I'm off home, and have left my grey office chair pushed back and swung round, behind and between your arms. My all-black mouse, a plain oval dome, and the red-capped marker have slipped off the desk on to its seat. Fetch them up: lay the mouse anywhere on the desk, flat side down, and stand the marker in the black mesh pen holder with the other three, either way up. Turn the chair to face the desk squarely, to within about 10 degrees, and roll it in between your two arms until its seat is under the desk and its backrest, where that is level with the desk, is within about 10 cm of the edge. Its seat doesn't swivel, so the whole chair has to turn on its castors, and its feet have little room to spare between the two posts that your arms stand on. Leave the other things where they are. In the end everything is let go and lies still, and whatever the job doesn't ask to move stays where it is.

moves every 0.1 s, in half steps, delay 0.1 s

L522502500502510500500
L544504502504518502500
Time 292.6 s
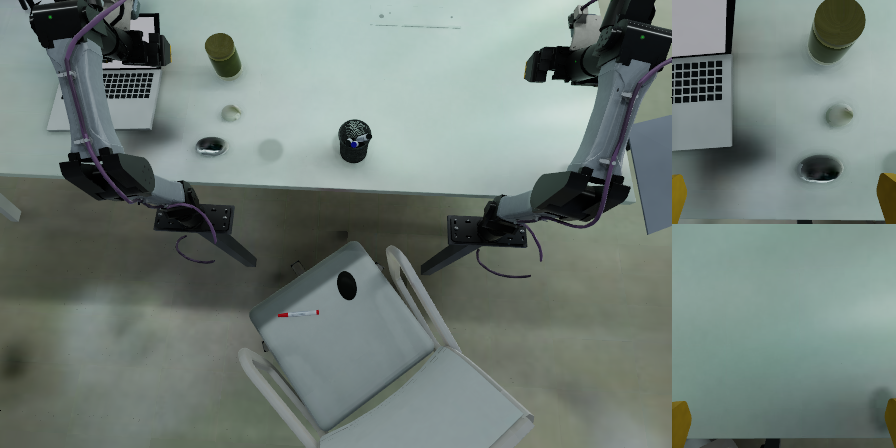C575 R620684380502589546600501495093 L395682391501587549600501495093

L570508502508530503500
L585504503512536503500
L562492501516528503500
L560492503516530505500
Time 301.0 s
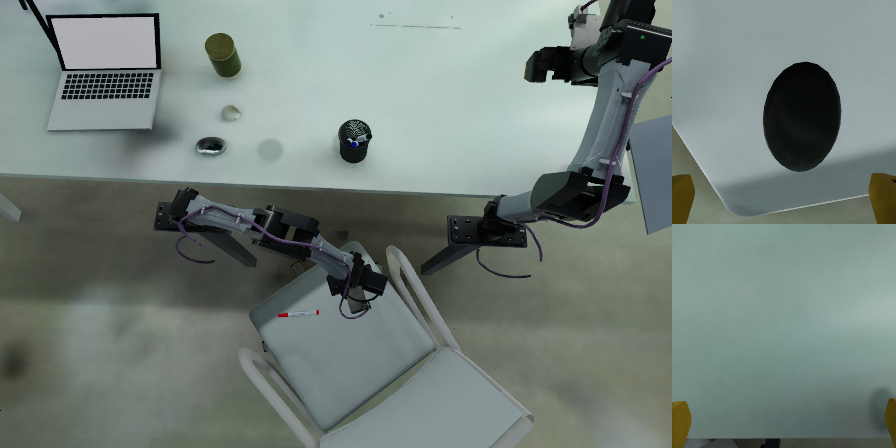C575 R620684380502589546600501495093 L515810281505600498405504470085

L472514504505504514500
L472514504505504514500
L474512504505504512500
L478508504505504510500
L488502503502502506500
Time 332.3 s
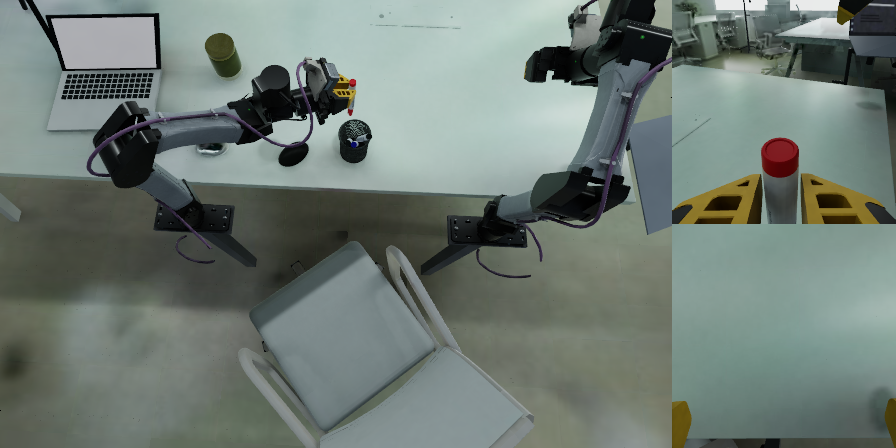C575 R620684380502589546600501495093 L511693377594510534534500406015

L504592500
L504584498
L502572498
L502576496
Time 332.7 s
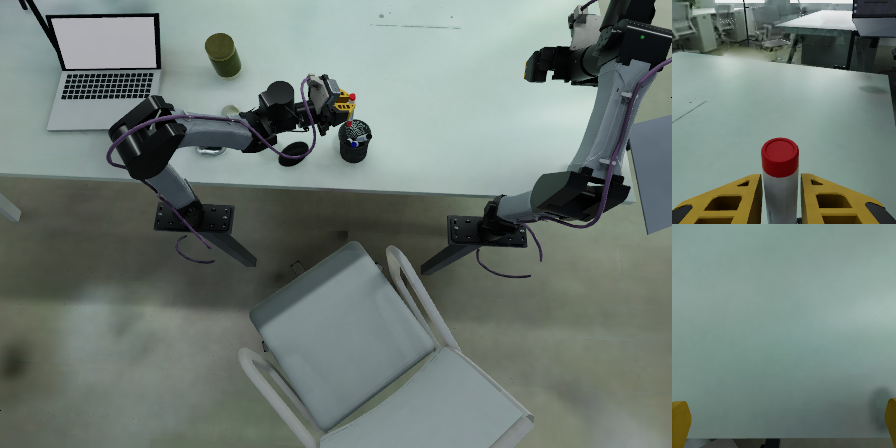C575 R620684380502589546600501495093 L512707377594511534534500406015

L500566496
L500566496
L498564496
L498556494
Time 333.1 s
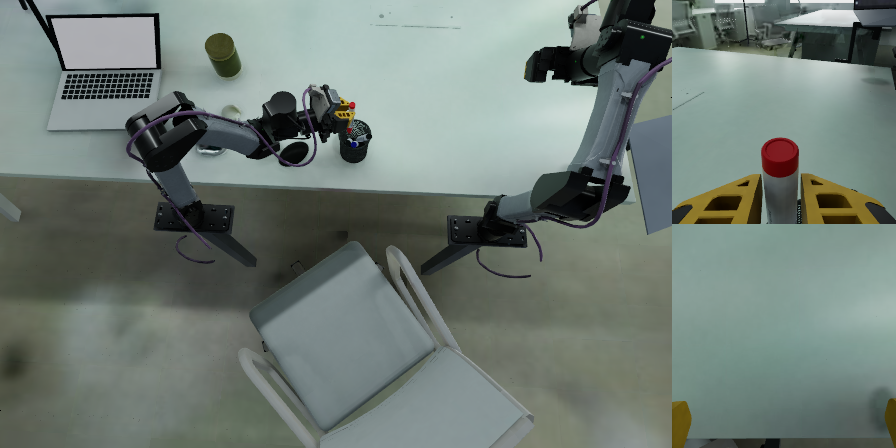C575 R620684380502589546600501495093 L512715377594510534534500406015

L498548494
L498548494
L496550494
L495550492
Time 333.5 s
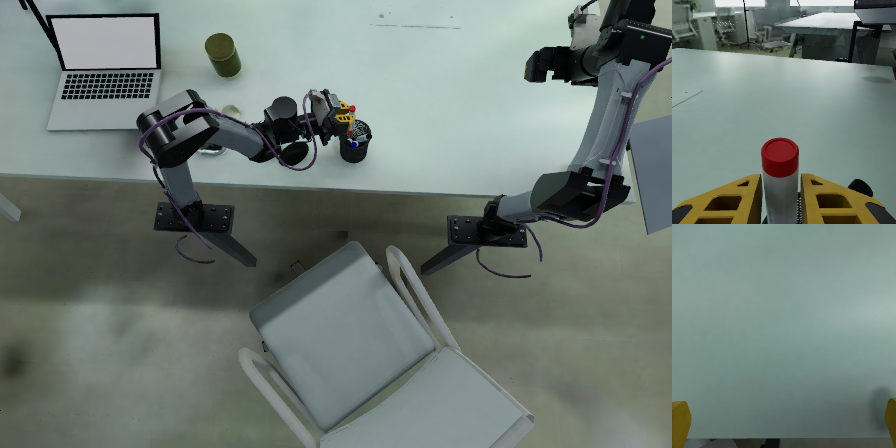C575 R620684380502589546600501495093 L512719377594509534534500406015

L495550492
L495552492
L493550493
L493544491
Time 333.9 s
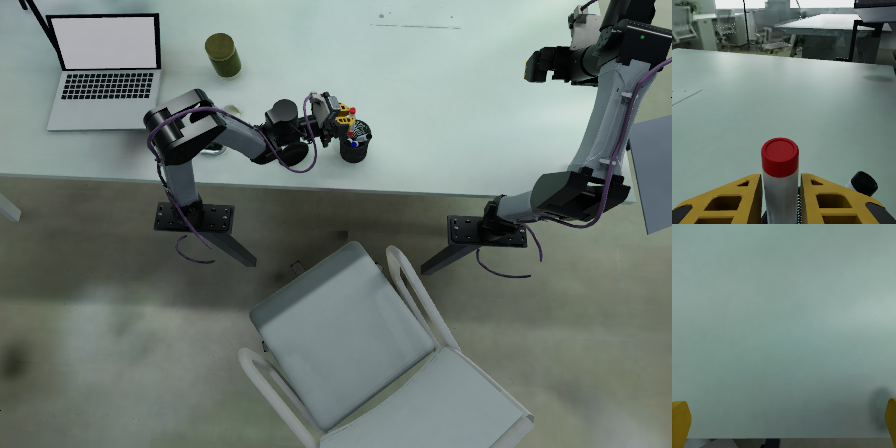C575 R620684380502589546600501495093 L513721377594508534534501406015

L493538491
L493536491
L493538493496500504500
L493538493497500506500
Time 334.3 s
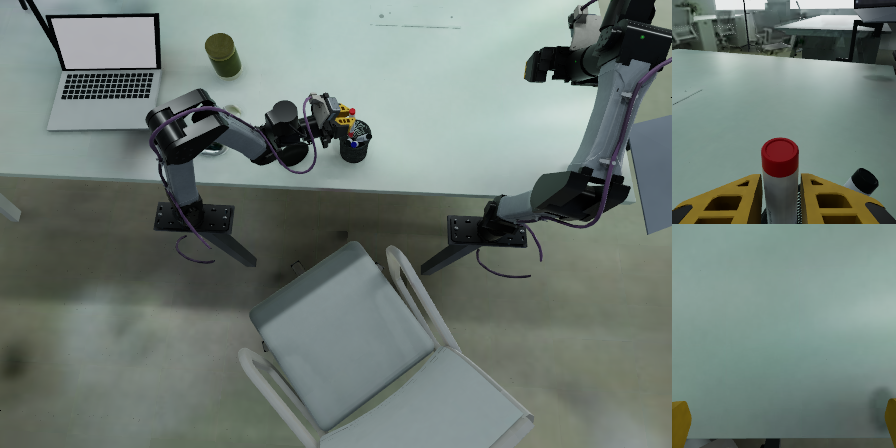C575 R620684380502589546600501495093 L512722377594507534534501406015

L496534494497498506500
L498518496
L500506498
hold
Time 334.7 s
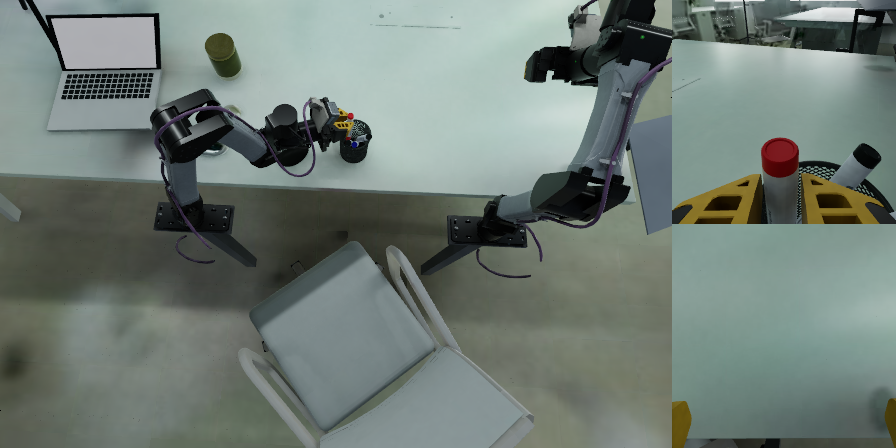C575 R620684380502589546600501495093 L511726377594510534534500406015

hold
hold
hold
hold
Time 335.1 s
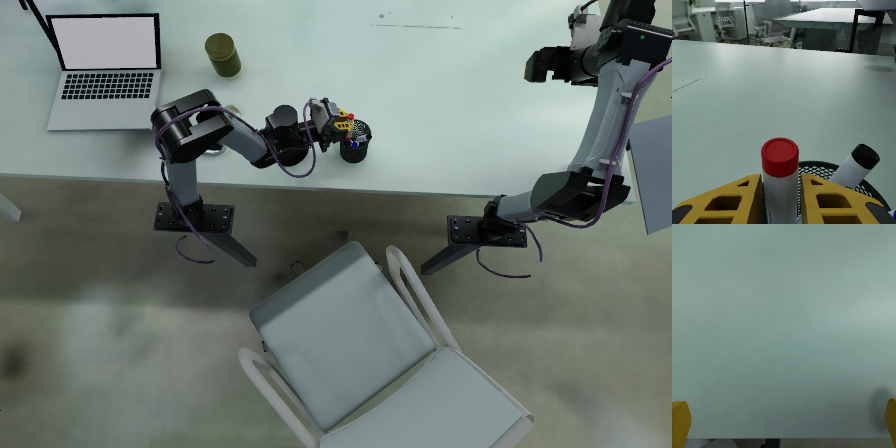C575 R620684380502589546600501495093 L512726376594510534534500406015

hold
L498502500500500500516
L498502500500500500516
L500500500500500500510
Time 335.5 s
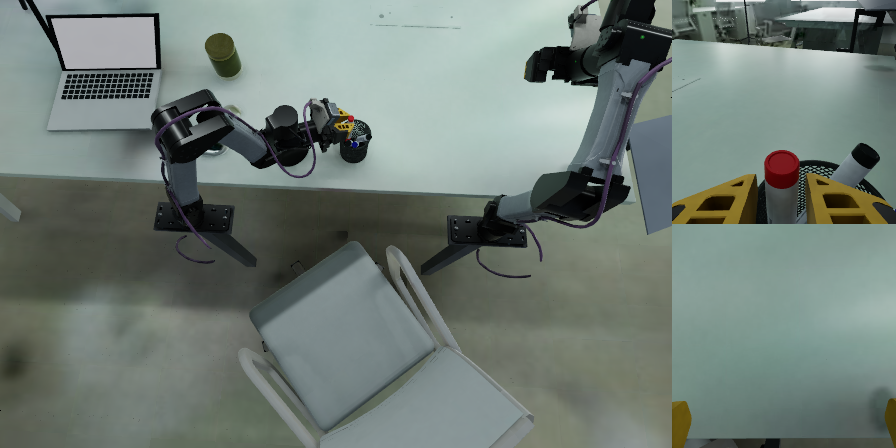C575 R620684380502589546600501495093 L512726376593510534534500406025

hold
hold
hold
R476500496500490500500 L481490494
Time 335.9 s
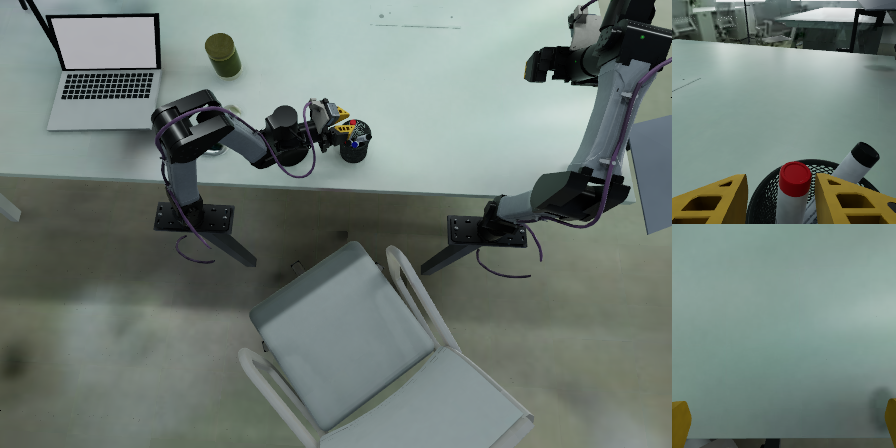C575 R620684380502589546600501495093 L512726376593510534534500406030

R451500494500482500500 L463482487
R425498486500472500500 L448472476500502500500
R412498475500468500500 L445448469503504494500
R419498469498472500500 L449444470503504494500
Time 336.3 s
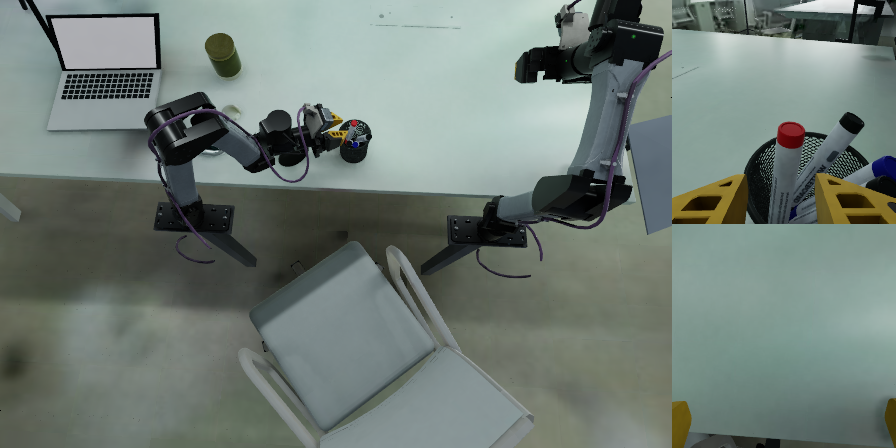C575 R612683381497589546600500505093 L506727373593513534534500406030

R422500460498474500500 L457462464502506498500
R424504458496476500500 L464480455502510502500
R420506453494476501500 L467492445501512506500
R447506462494484501500 L476498456501512506500
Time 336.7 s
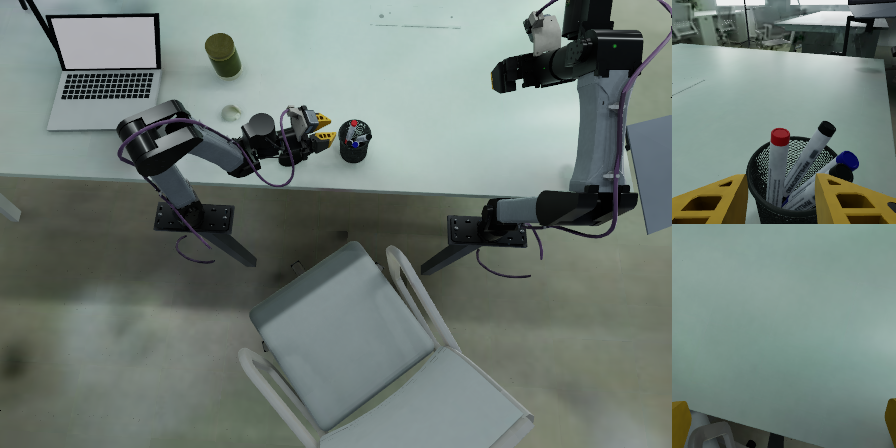C575 R598682377488588546597501524093 L499721368594509534534500406030

R452506458494486501500 L487504447505514508500
R448508452494482499500 L495512438507516511500
R431506444494476499500 L496520424509520513500
R454506454494484499500 L495510446509514509500
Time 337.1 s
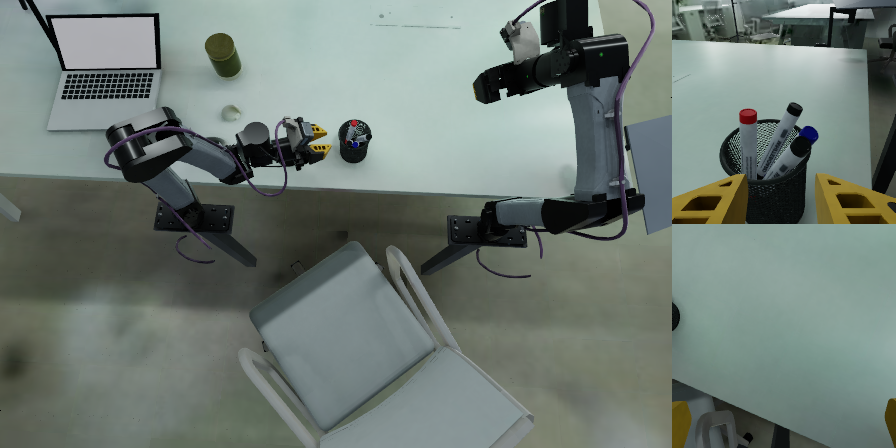C575 R587682372481588543593502537093 L497723359595512528528502404030

R462506453494486499500 L500514452511512511500
R457508447496482498500 L504520450515512515500
R443506439496474498500 L507528437518514519500
R442506431496472498500 L509536437520512520509
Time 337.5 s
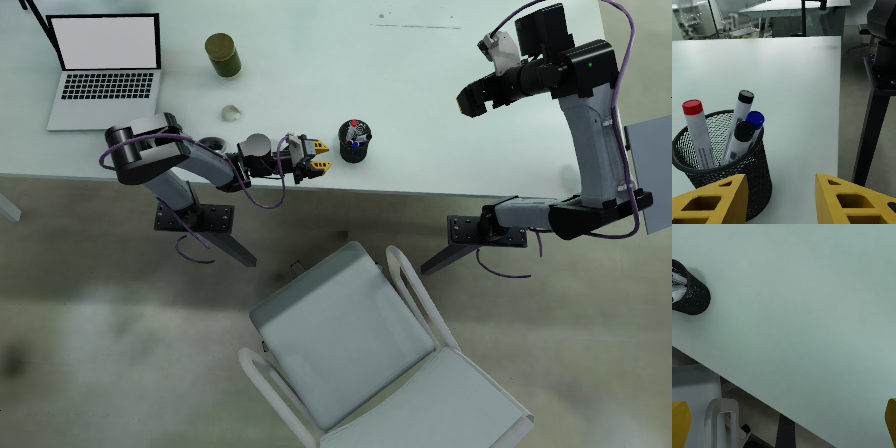C575 R576681365474588540586503550093 L498726349597516520518508402030

R448506432496474498500 L513540441520512520509
R454506434496476496500 L514544449520510520505
R458508433496476496500 L518554452522510522507
R460508431498476496500 L524552452524510522507
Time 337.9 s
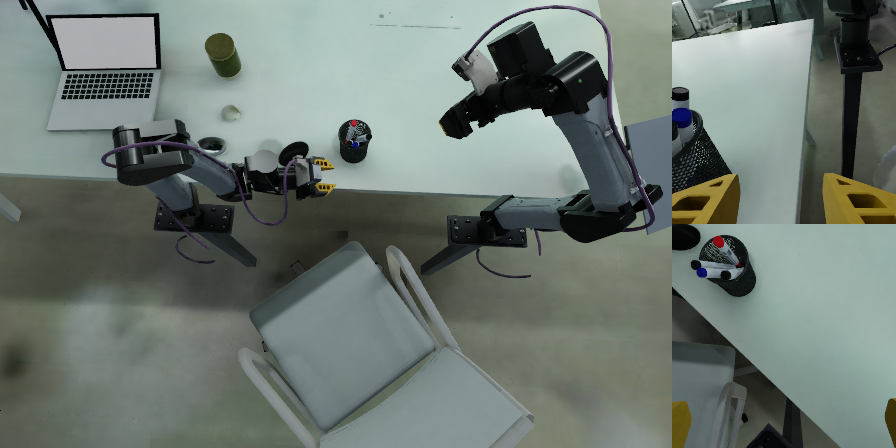C575 R565681355466588533574504567093 L501731338597522512508518402039

R464506435498478496500 L528542455524510518500
R466506433498476496500 L537532459523510516507
R466506433498476496500 L543530460525510514507
R468506434500476496500 L541532460525510514500
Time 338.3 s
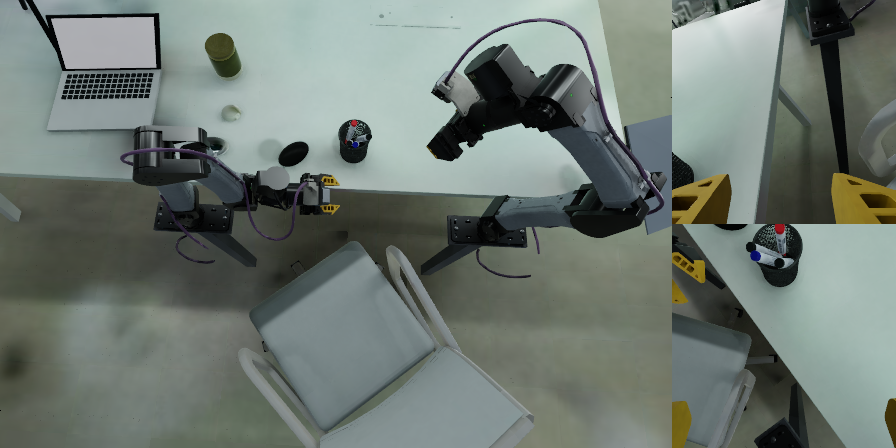C575 R556681343460588525561504579093 L505739328595530507499528404048

R470506432500476496500 L541536458525510516507
R468506434500478498500 L539536459525510516507
R468506434500478498500 L541534460525510516500
R466508435500478498500 L541536460525510516507
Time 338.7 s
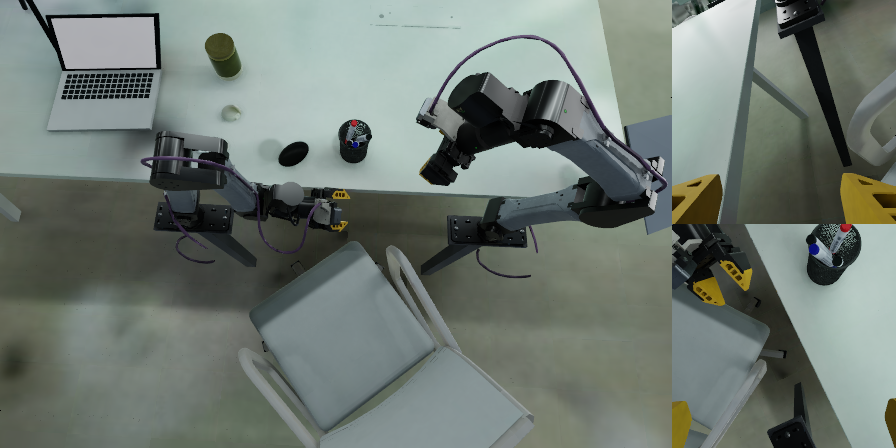C575 R549681331456588517544505590093 L511744320593535504489538408056

R462508433500478498500 L541538460528510518507
R460506431500478498500 L541540460528510518500
R470502456502488500500 L528530476521506514500
R468498457502488504495 L526530478521506514506
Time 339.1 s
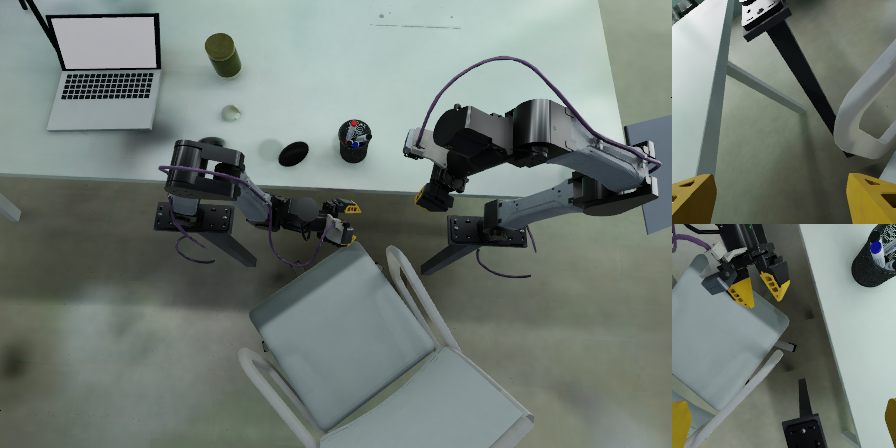C575 R544683318457590507528506596093 L517749312591540502481547414062

R468492449503486508495 L528532474523506516506
R460492429503480508500 L537536461525508516500
R466492451503488508500 L528530470519506514500
R466490451501490510500 L526534474521506514506
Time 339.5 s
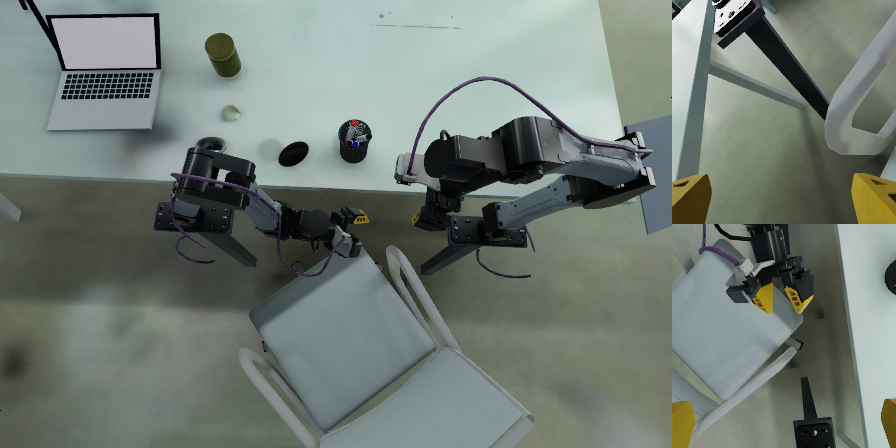C575 R541684307457590502516506599089 L522753306590544502475554419068

R467486443501488510500 L528536476523506516506
R463486423501482510500 L535538465525510516500
R467488443501488510500 L526530472521508514500
R469490444499490510500 L524532474523508514500
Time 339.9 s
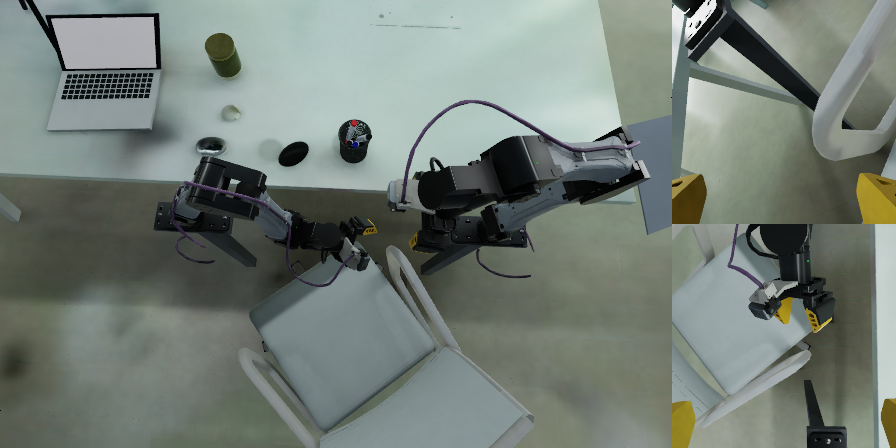C575 R538685296457590496504506600089 L526757300588548502469559426073

R473490438499490510500 L528536474525508516500
R473490420499484510500 L535540465528508518500
R473490440499490510500 L524532472521508516500
R475490440499492510500 L522534474523506516500
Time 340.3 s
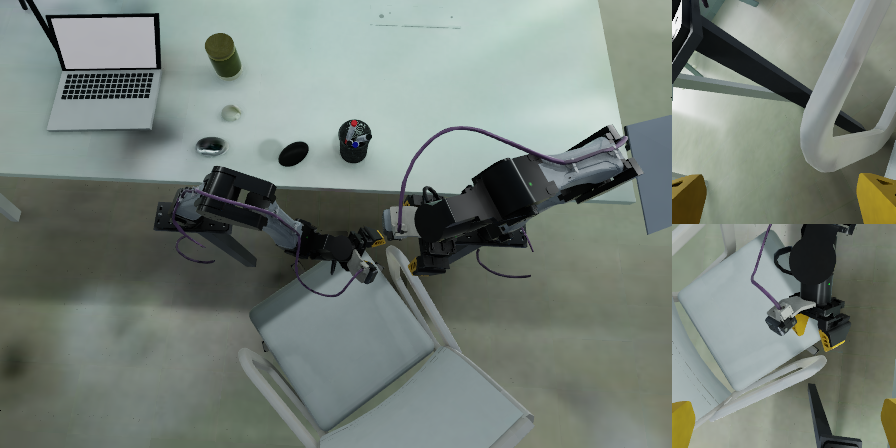C575 R536686285457590491494507600089 L532761294586551502463565433073

R478488434497492510500 L524538476525506516500
R481488415497488510500 L534544469527508516500
R481490437497492508500 L522536476523508516500
R483490437497494508500 L520536478525508516500
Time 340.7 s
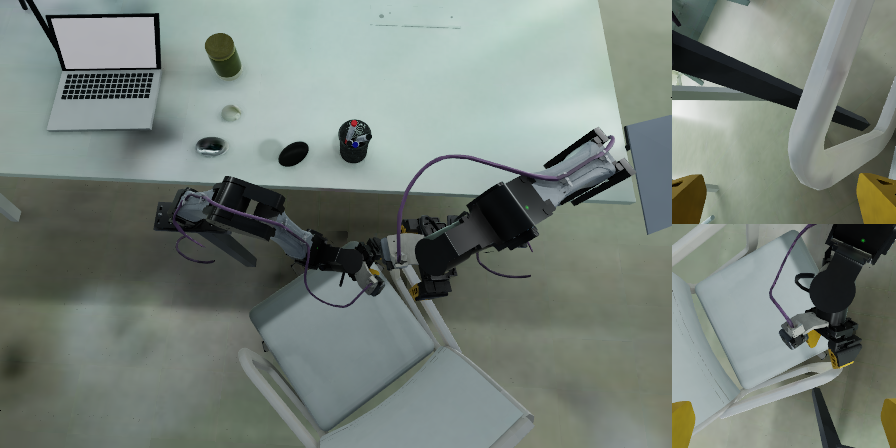C575 R535686274458590486484508598089 L536766289584554503458569441073

R486490431497494510500 L526538480527506516500
R491490412497488510500 L536544471529508516500
R486492433497494508500 L522538480523506516500
R486492435497496508500 L519540484523506516500
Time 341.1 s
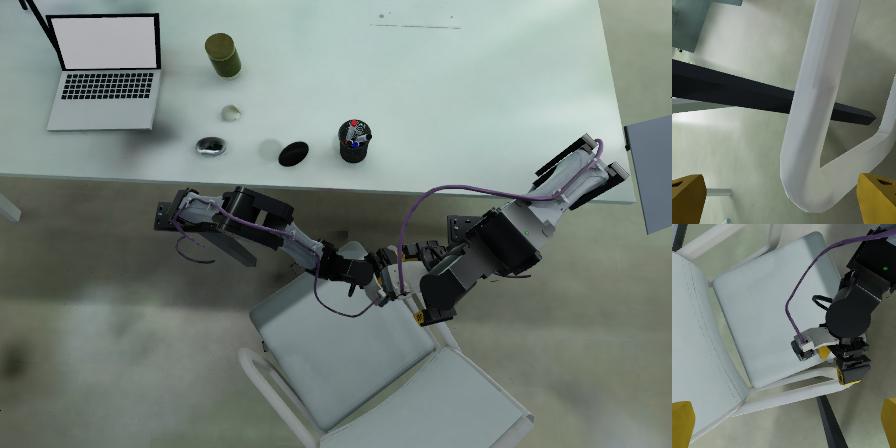C575 R536687262459590482476508597089 L542770283583556505454573450073

R492492430495496510500 L525542490523504516500
R499494414495490510500 L535546485523504516500
R494494432495494508500 L523540490519504514500
R494494432495496508495 L516538495517502515500
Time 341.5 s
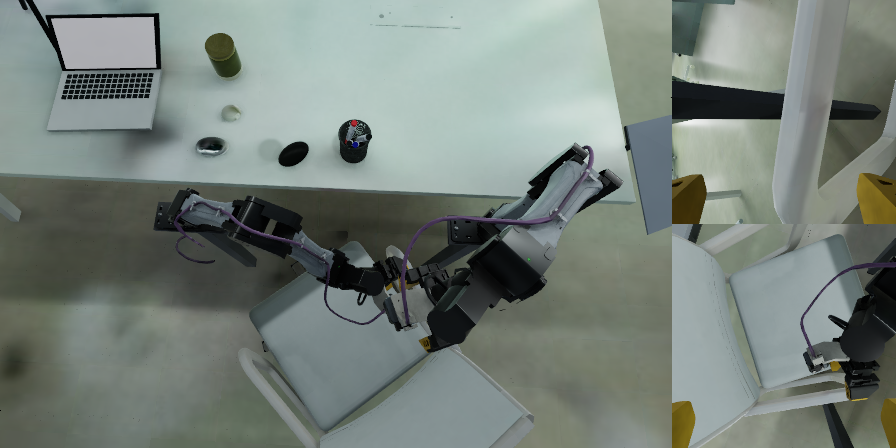C575 R537688251460589479469509595089 L548774280581558508450575457073

R498494428495496508495 L516536499515502513500
R507494411495492508500 L524536498515502513500
R500494430495496508500 L514530499513500511500
R502496434495498508500 L504522504511500511500
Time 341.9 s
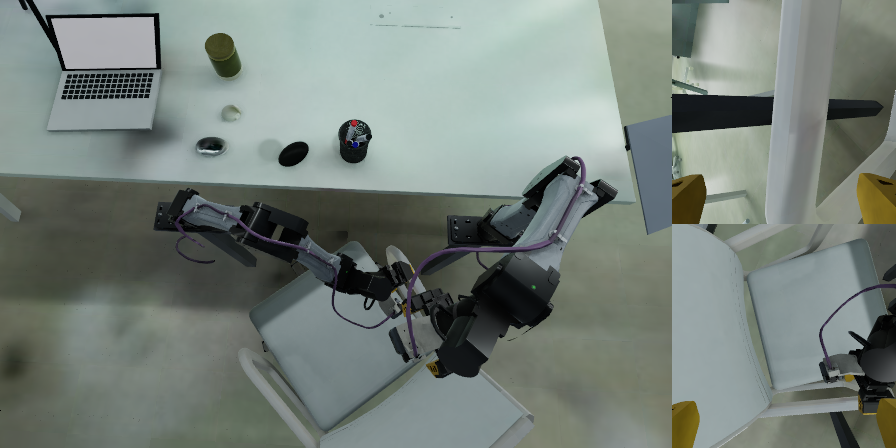C575 R540689239461589475463510592085 L552778278580559509448576461073

R506498431495498508500 L497516506509500509500
R513498415495494508500 L496512504507500509500
R506498431495498506500 L498510504507500507500
R508500431495498506500 L498510504507500507500
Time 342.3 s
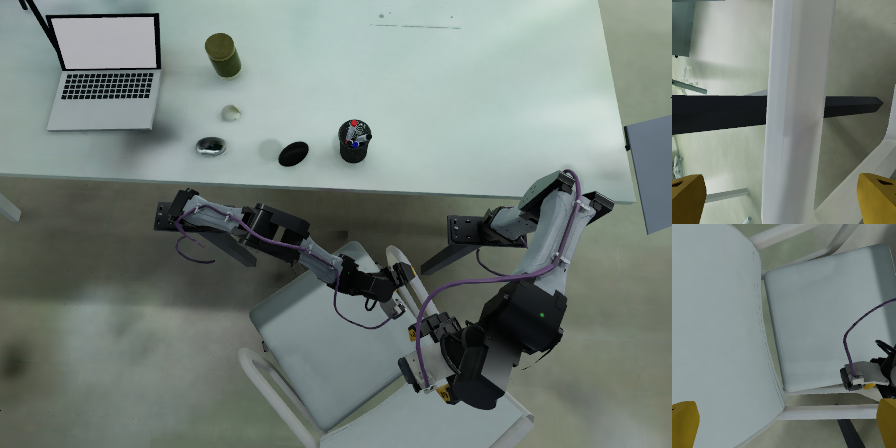C575 R543691229463588472458511590085 L552779279579560510447576463073

R512500431495498506500 L498508502504500506500
R521500416493496507500 L496510502502500506500
R514502431495498506500 L496508502
R514506433495500506500 L498504500
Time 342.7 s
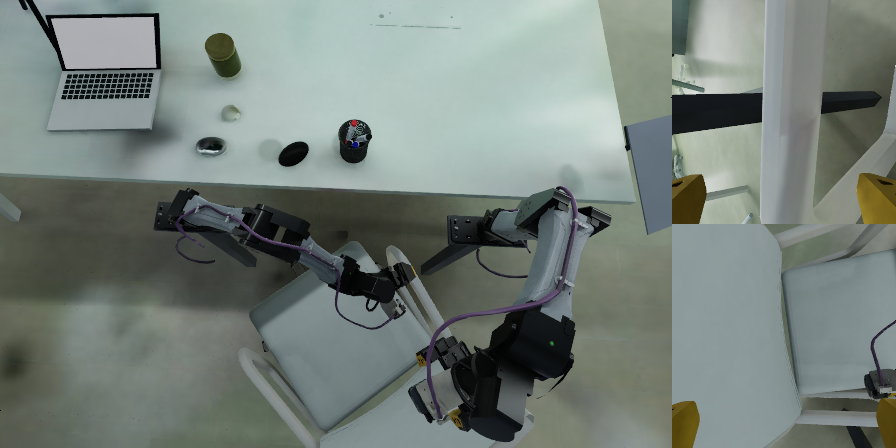C575 R548692218464588469453512588085 L552780279577562512445575464073

R516506430495500506500
R525506418493498507500
R519506434495498506500
R519510436495500506500
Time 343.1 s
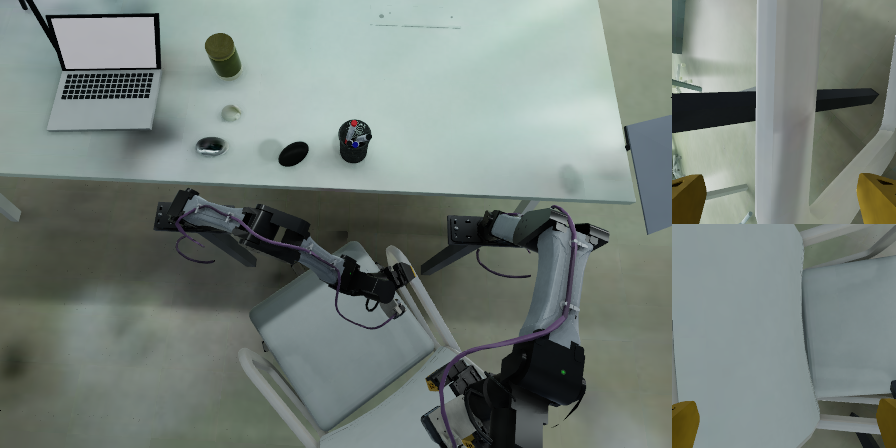C575 R553694208466587466450513585085 L551781279577563512444575465073

R518512432495500506500
R525514420493500507500
R521514434494500504500
R517522438494500504500
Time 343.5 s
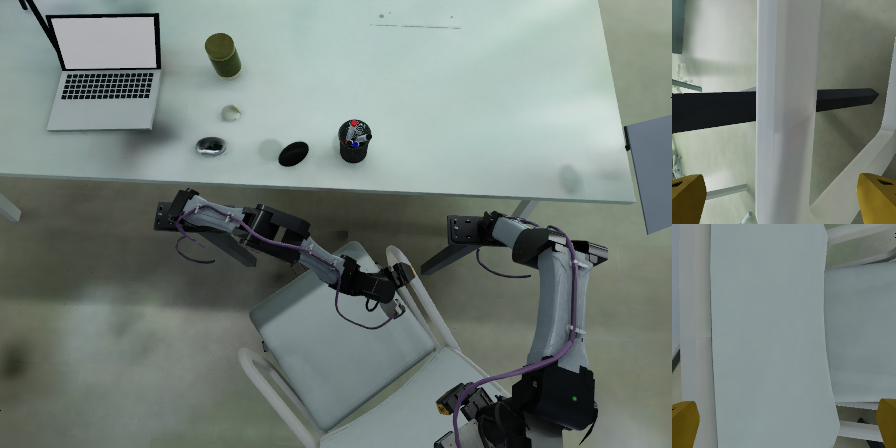C575 R558697198467587464446514583085 L551781279577563512444575465073

R511522443495502506500
R511520439493502507500
R511520441495502506500
R504514455495502506500
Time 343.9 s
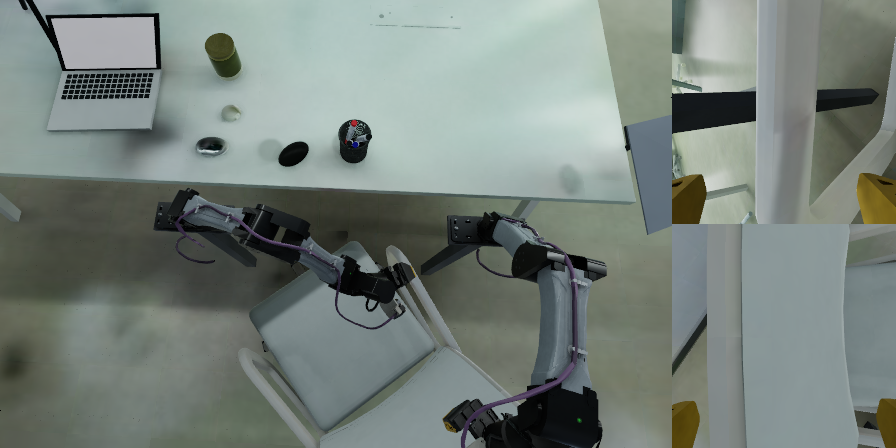C575 R562701190468587462445515582085 L551781279577563512444575465073

R499510464495504506500
R495510470497504506500
R495512468497504506500
R497516468496502504500
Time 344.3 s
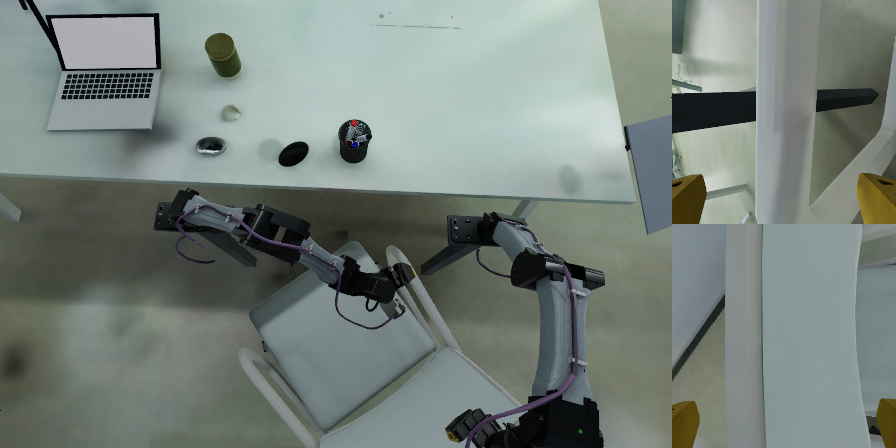C575 R563703186468586461444516581085 L551781279577563512444575465073

R500516472496502504500
R500512472496502504500
R499514470496502504500
R500516472
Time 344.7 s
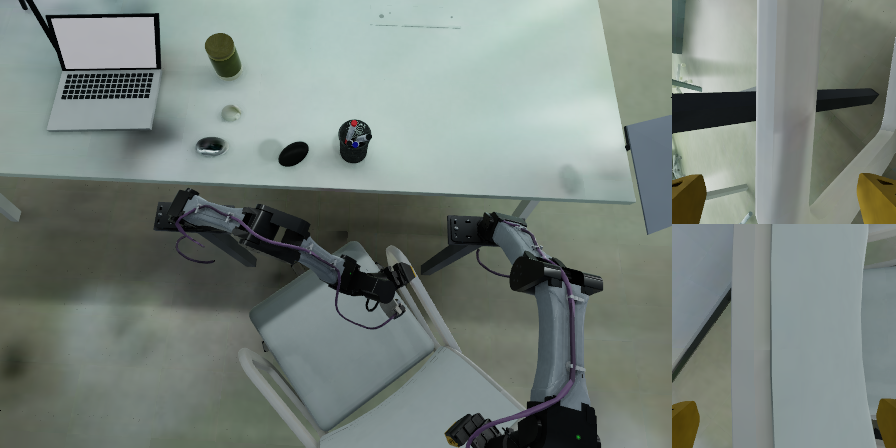C575 R563705184468586461444516581085 L551781279577563512444575465073

R498512478498502504500
R498504482496502504500
R496500482497502506500
R497500484496502504500
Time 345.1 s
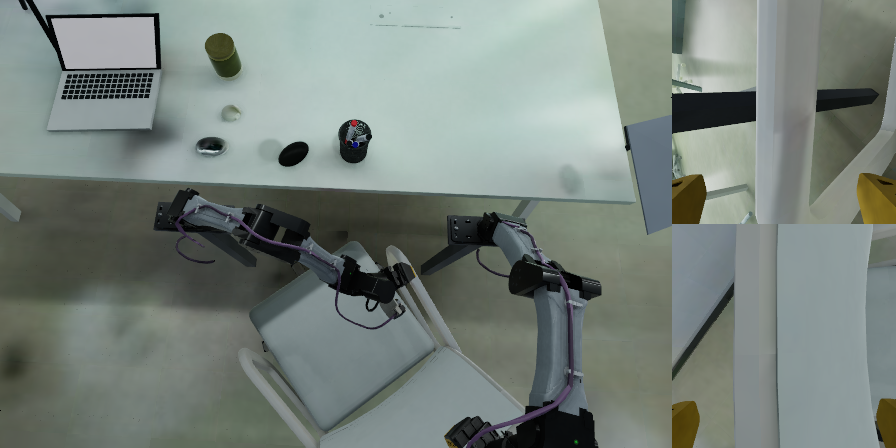C575 R563707183468586461443516581085 L551781279577563512444575465073

R497500484496502504500
R497502488496504504500
R497504492
R498502496
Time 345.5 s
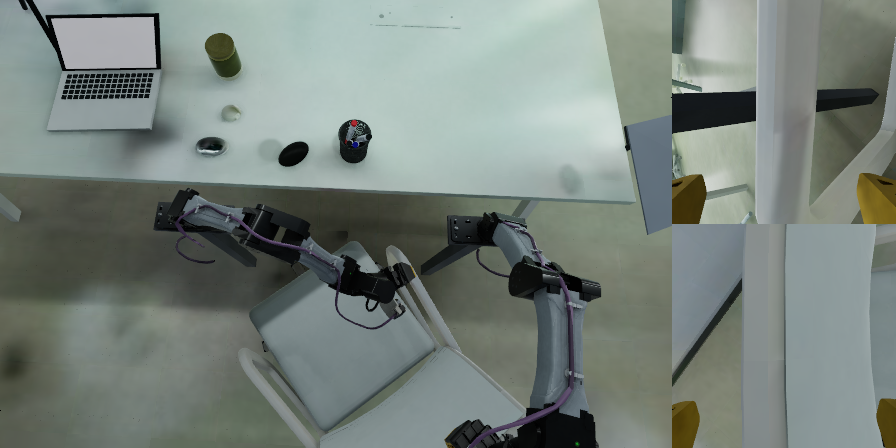C575 R563706181467585460444516581085 L551781279577563512444575465073

R498504500
R498506502
R498508502
R500508502
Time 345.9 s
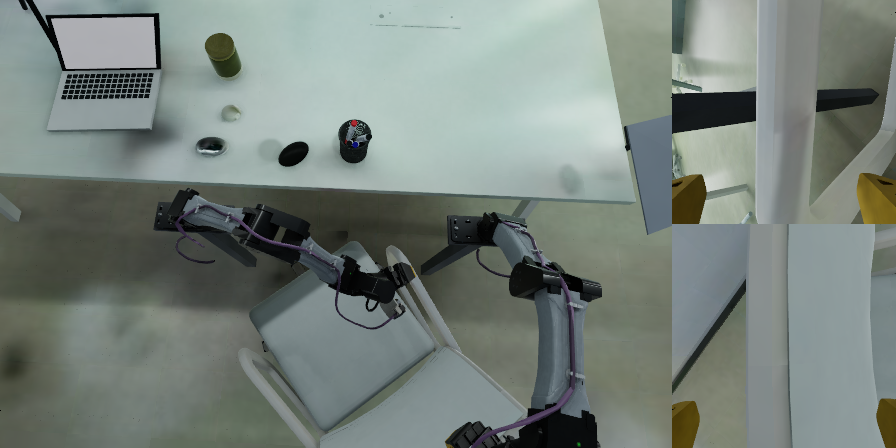C575 R563706181465584459444517581085 L551781279577563512444575465073

R500508502
R500508504
R500508504
R500506504
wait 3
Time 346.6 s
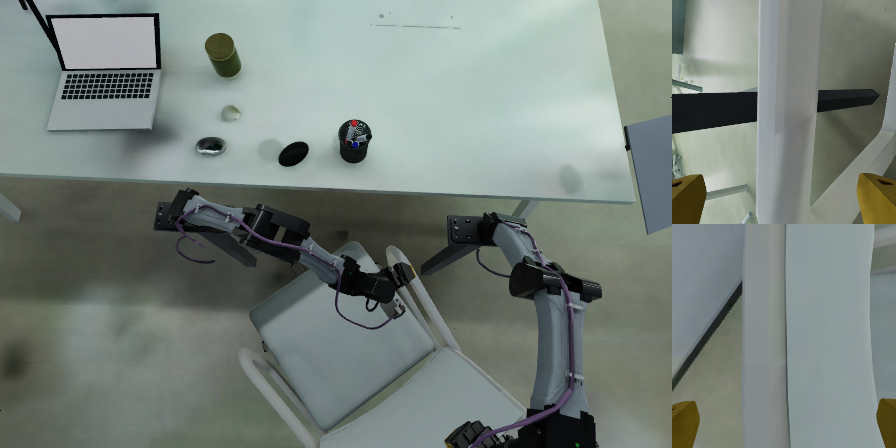C575 R563707181465585460444516582085 L551781279577563512444575465073

R493516493 L514512503
R487530485 L531524505
R482542479 L537534507
R480546478 L529542510
R484532481 L513540517505500508500
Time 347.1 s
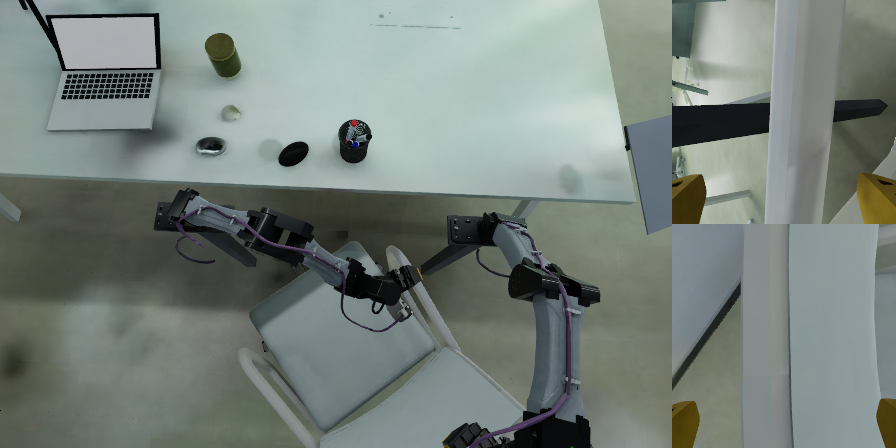C575 R562711179466585460445516582085 L557782277579560511447577464073

R483524483 L510536521505500510500
R483516485 L508536521505500510500
R483518487 L508536519503500510500
R483520489 L504538520503500512500
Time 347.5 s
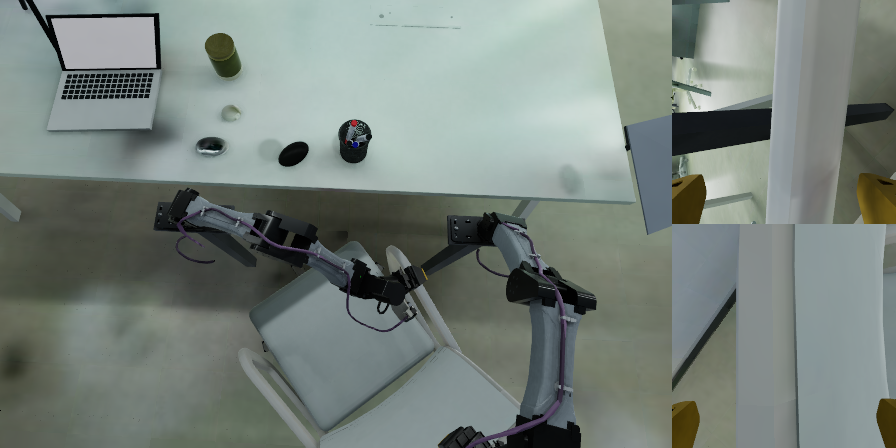C575 R561714177465585460445516582085 L561784277580558511449578464073

R485522491 L500538520503500512500
R485522491 L502538520503500512500
R485522491 L502538520503500512500
R487520491 L502538520503500512500
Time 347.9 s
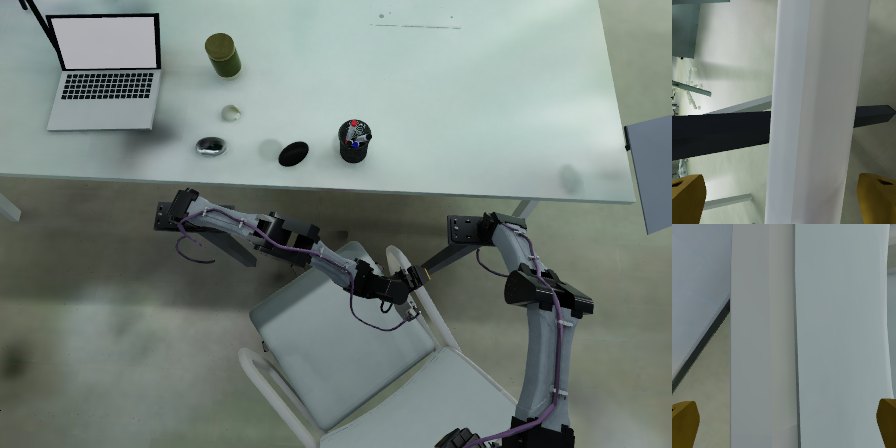C575 R560717175465585460445516582085 L563785278581558511449578464073

R490516495502496500495 L496534518503500514495
R492510497502496500495 L489532517503500514495
R492506499502496500494 L487528517503500512494
R492504499500496500494 L489524517503500510494
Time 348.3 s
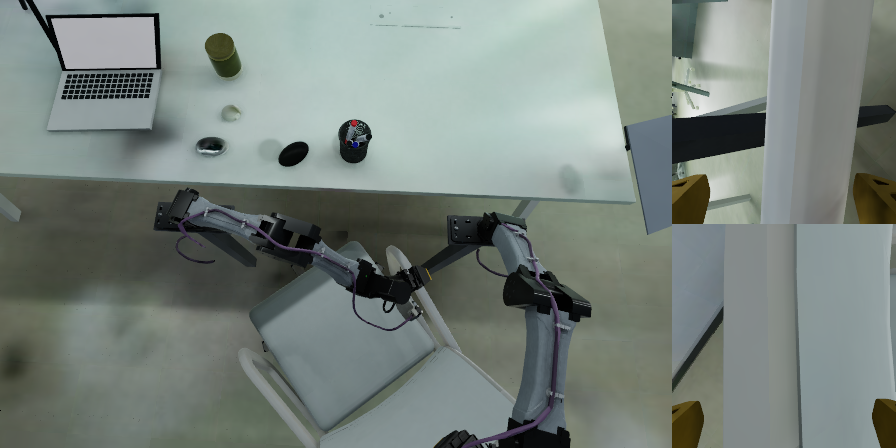C575 R559719175465585460445516582080 L564787278580559511448577464068

R492502499500496500494 L489524517503500510494
R494502499500496498494 L491522517503500510494
R498502500500498498494 L491520517503500508494
R502502498500498498494 L493518515503498508494
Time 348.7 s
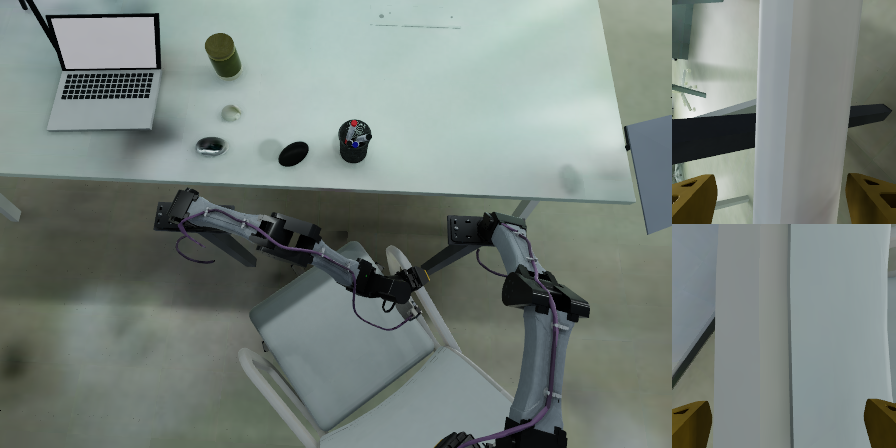C575 R558719175465585460445515582071 L564788278579561510446576464060

R504502498500498498494 L495514510502498506494
R504502498500498498494 L496508504502498504494
R502500498500500500494 L498500498502500500494
R502498500500500500494 L502494496500500498494
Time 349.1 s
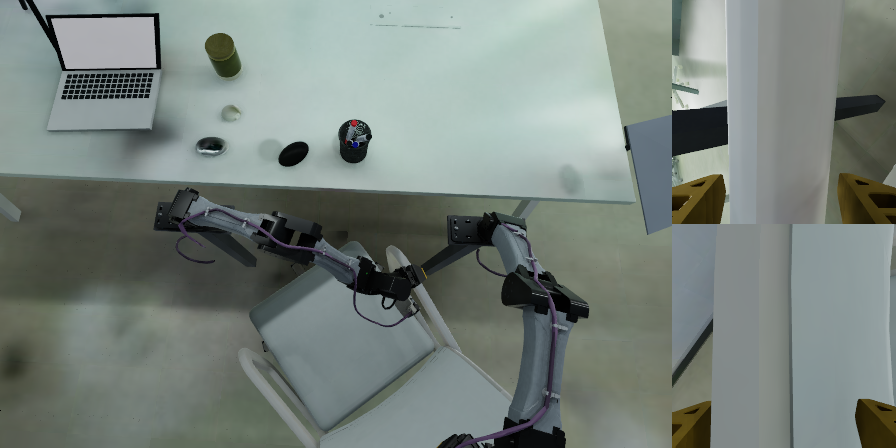C575 R558720175466585460444516581062 L563791280576563511443575465052

R500496500500500500494 L502492496500500498494
R500496500500500500494 L502492496500500498494
R502494498498500500494 L502492496500500498494
R502494498498500500494 L502492496500500498494
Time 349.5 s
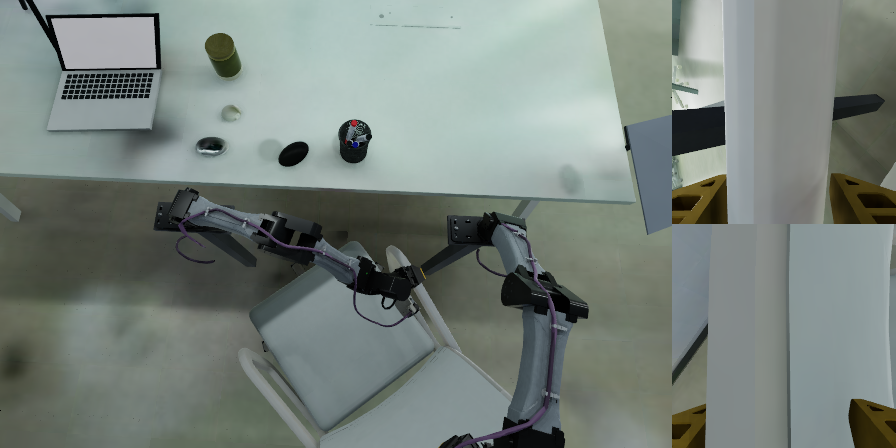C575 R558720175466585461444515581057 L563791280576564511443574465044

R502496498498500500495 L504492496500500496494
R502494498498500500507 L504492498500500496495
R502494498 L504492500500500498495
R502496498 L504494500500500498507
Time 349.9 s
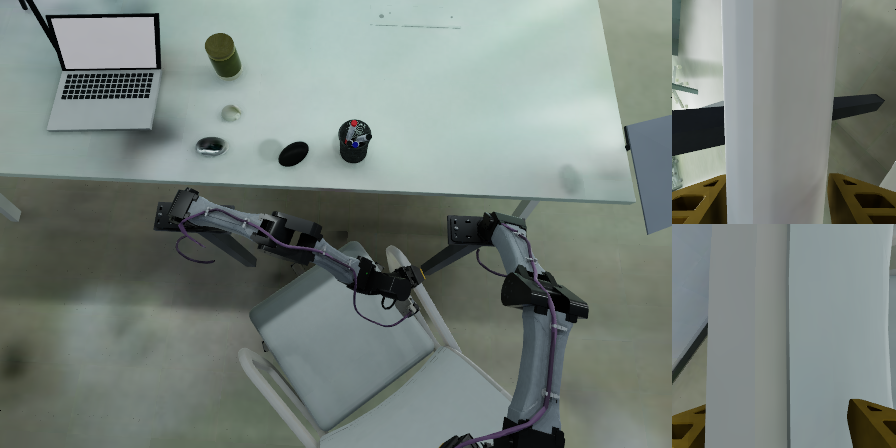C575 R558720175466585461444515581055 L563791280576564511443574465043

R500496498 L504494500
R500496498 L504494498
R500496498 L504494500
R500496498 L504494500
R500496498 L504494500
R500496498 L502494498
R500496498 L502494498
R500496498 L502494500
R500496498 L502494500
R500496498 L502494500
R500496498 L502494500
R500496498 L504494500
R473496514502510504500 L511494511500502496500
R446496531505518508500 L518494525502504496500
R445494533505520510500 L518494523502504496500
